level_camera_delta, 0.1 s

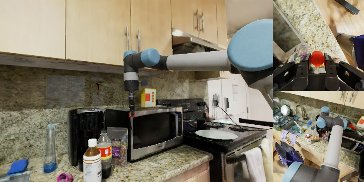R -23 72 694, 1 100 0, 2 0 -100, 28. Camera 296, 0 -5 100, 100 2 0

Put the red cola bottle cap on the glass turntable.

R607487545500505501472
